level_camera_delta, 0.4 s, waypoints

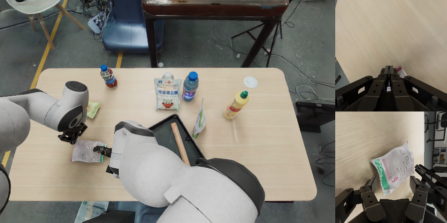R -301 845 156, -81 55 21, -52 -84 15, 60. L -439 836 207, -37 85 -38, 56 53 63, 1. Camera 895, -1 92 39, 100 1 0

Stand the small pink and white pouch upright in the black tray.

R486504508502500502501 L498509502499501498499
